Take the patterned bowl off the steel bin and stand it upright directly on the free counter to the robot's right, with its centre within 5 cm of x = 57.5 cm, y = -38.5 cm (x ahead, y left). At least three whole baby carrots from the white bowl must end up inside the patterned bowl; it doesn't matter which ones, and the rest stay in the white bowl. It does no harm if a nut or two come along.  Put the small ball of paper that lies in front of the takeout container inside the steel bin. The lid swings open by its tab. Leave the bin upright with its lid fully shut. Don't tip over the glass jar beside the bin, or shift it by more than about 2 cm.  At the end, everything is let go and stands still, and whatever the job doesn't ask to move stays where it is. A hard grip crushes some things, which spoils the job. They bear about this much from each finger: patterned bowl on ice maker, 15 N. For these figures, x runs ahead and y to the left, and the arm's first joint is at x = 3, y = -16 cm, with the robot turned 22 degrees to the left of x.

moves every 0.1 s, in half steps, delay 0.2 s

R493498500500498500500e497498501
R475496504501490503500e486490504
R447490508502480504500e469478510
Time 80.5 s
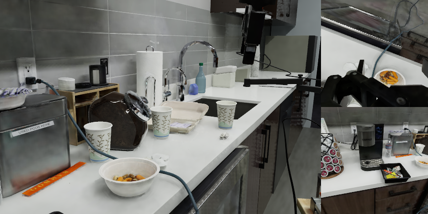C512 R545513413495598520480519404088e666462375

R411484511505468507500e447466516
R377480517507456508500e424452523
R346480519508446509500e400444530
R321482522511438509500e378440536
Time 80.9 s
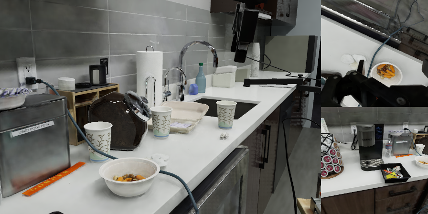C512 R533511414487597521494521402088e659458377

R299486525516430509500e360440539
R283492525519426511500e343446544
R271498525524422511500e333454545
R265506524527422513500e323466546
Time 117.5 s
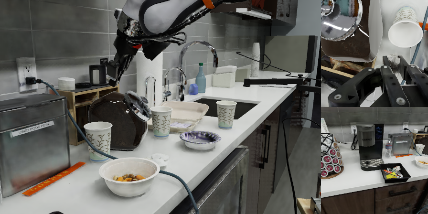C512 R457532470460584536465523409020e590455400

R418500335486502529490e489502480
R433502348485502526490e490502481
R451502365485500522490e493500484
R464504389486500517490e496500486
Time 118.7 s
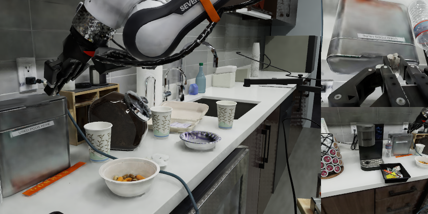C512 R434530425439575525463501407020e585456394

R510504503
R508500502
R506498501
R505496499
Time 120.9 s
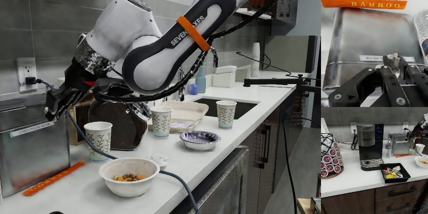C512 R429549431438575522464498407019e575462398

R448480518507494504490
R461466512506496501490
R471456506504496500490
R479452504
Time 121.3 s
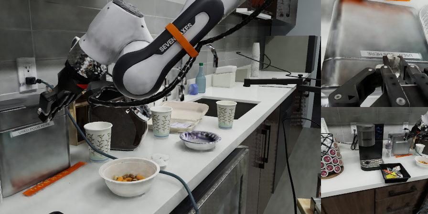C512 R424546433436573523465499406019e572464400

R483446506504496498490
R485442510505498496490
R478434515505498499490
R468430519
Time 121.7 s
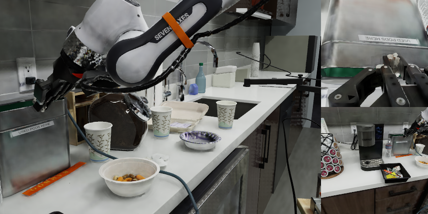C512 R422539433435573522466498406019e573464400

R459432523504498500490
R452434528504498500490
R443442532506496501490
R433450535505496503490
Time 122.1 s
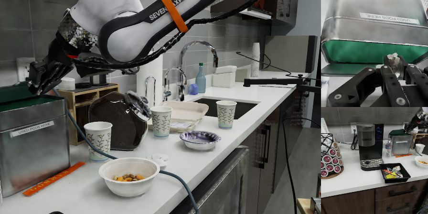C512 R419528435434572523465499406019e573464401

R425478538
R421504537
R427536534
R435556529501498494490
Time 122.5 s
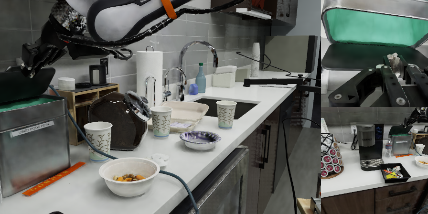C512 R413520440433570524466499406019e570467402

R452570519501498491490
R465574512498500487490
R479572504497502485490
R489566498497502482490
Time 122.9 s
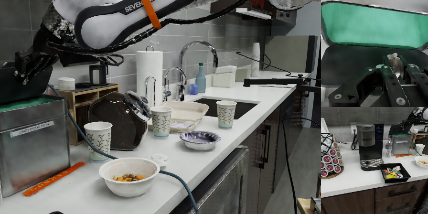C512 R408528442435572523465499406019e565472404

R490548497497502485490
R491542495498502487490
R491540495497502489490
R491542495497502489490
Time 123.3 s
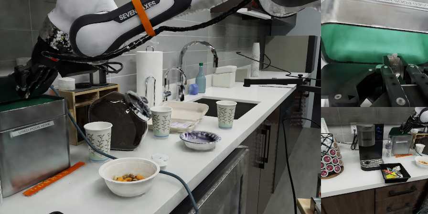C512 R409536442441577523464500407019e562475405

R491540495499504490490
R488532497500502493490
R488528497500502493490
R489528498500504493490
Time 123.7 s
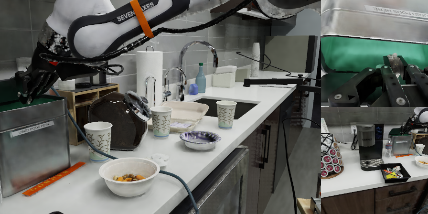C512 R410540441444580522463500407019e562476405

R489530498500504493490
R490532497500504493490
R489528498500504493490
R487522499500504496490
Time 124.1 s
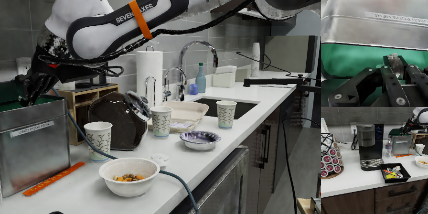C512 R411542441446582521463500407019e561476405

R486516501
R485514503
R485514503
R485514503
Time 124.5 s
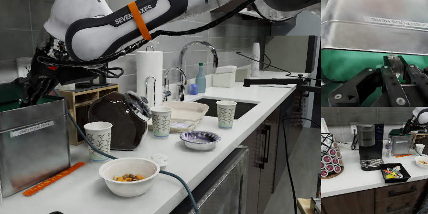C512 R411543441447582521462500407019e560477405

R486512504
R489508503
R494504503
hold
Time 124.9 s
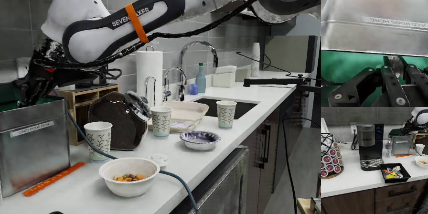C512 R409545441448583522461500408019e559478405

R501498503
R503496502
R504498500
R505500499
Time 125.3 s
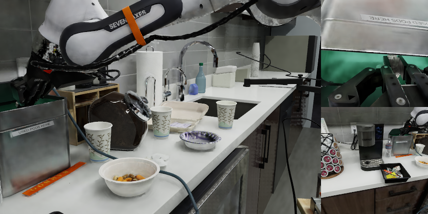C512 R408545441448583522461500408019e558479404

R505500499
R505500499
R505500499
R505500499
R505500499
R505500499
R505500499
R505500499
R505500499
R504498500
R503496499
R503496499
hold
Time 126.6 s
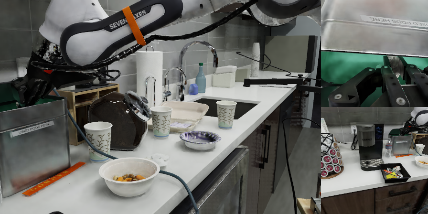C512 R409545441449583522461501408018e558479404

hold
hold
hold
hold
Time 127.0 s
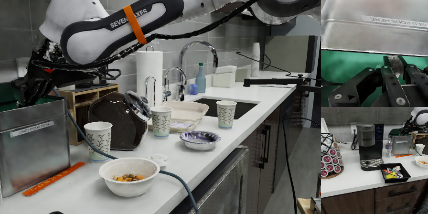C512 R409545441449583522461501408018e559479404

R499500502500500500522
R499500502500500500522
R499500502500500500521
R499500502500500500512
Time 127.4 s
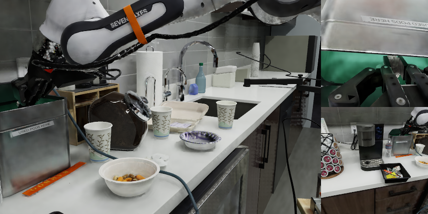C512 R409545441449583522461501408032e559479404

hold
hold
hold
hold
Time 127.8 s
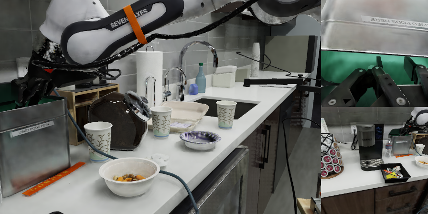C512 R409545441449583522461501408040e559479404

hold
hold
hold
hold
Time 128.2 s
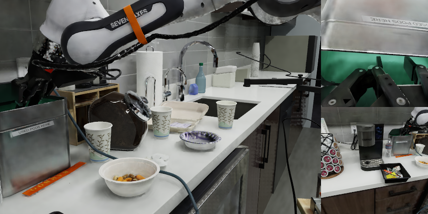C512 R409545441449583522461501408040e559478404

R498476499
R497450501
R506430494502500501500
R516418488501498503500
R537432475503494506500
R556454467504490509500
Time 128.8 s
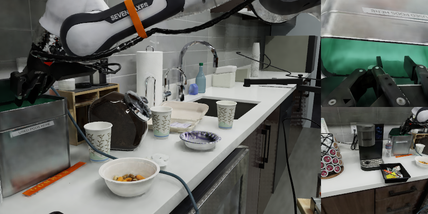C512 R409537441447582523461500408040e561476404

R568484463504488509500
R572504463506486510500
R566524469507490508500
R558536476507492508500
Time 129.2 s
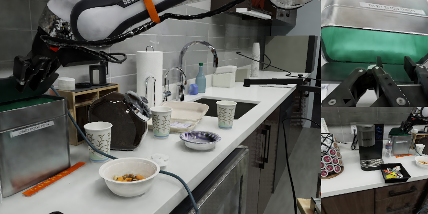C512 R414531437442579522464499407040e567469402

R544542484505496507500
R533542491503498506500
R521540496503500506500
R513536498502500508500
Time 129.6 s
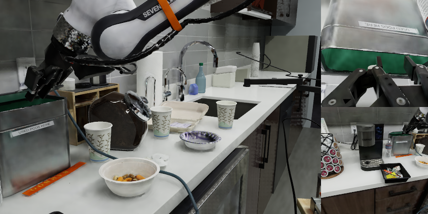C512 R421538433440577522467501406040e572465401

R511534497502500508500
R507536495502500508500
R523524483503500506500
R538514474
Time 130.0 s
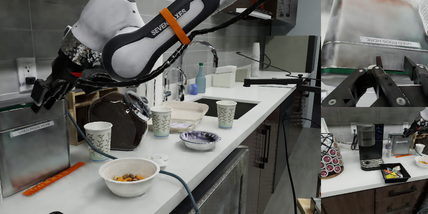C512 R424545433438575522467501406040e572464400

R559508465504492500500
R577502459505484496500
R582502466508472491492
R580504473512460486492
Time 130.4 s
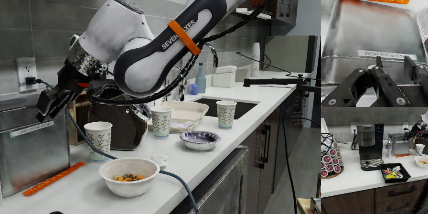C512 R430548428438575521471502404038e576462400

R573508482513452485495
R564514489514450483500
R560516493515450481500
R555518493515450481500
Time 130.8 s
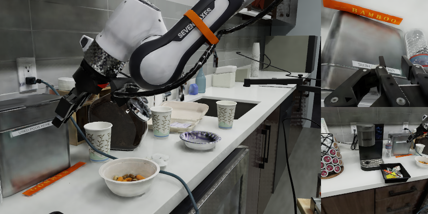C512 R440551425440580511494509401031e582458402

R551516492515448481500
R548514493515448481500
R547512495515450481500
R547510495514450483500
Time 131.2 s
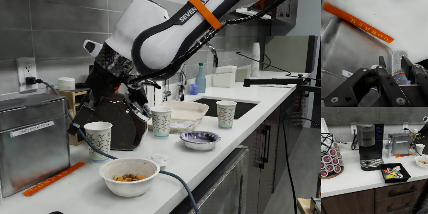C512 R448556423448585503521516404031e586457404

R547508495513450482500
R546508496513450482500
R543506497513450482500
R541504496513450485500
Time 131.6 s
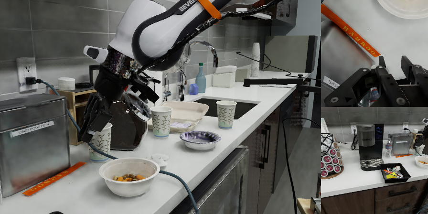C512 R455560421458591496547518414031e588456405

R539502497512450484500
R537502496512450484500
R536500498512450484500
R532500500512450486500
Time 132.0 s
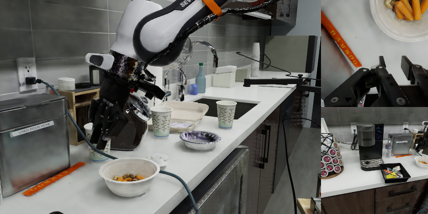C512 R462564419468595493567517427031e590456405

R531498502512450486500
R530500504513450485500
R530500504513448485500
R528500504513448485500
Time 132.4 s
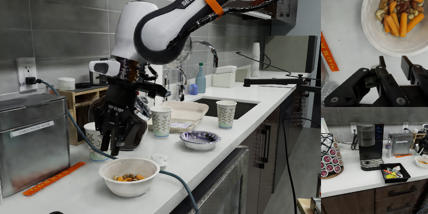C512 R470568418480598492584513447031e590455405

R526498503512450486500
R519498504511456488500
R511494504509462492500
R505492503506468494500
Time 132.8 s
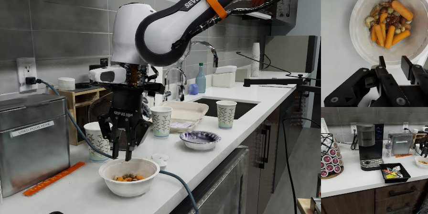C512 R477571417492600495595507471031e590455405

R501492503505472496500
R498492503505476496500
R495492504504480498500
R492492502504482498500
